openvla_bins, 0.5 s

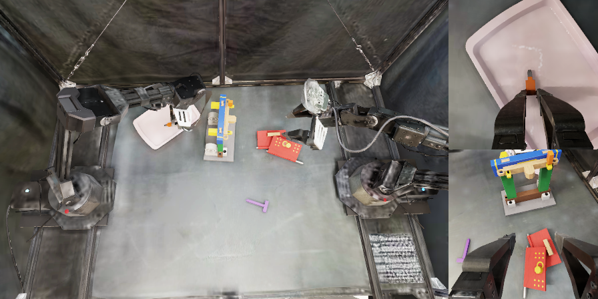R 181 -71 742, -74 2 67, 29 -89 35, 50. L -186 -98 943, -49 39 77, -18 -92 35, 12. Camera 869, 1 -35 -94

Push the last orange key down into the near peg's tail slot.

128 128 128 128 128 128 207 153 98 85 155 144 116 0
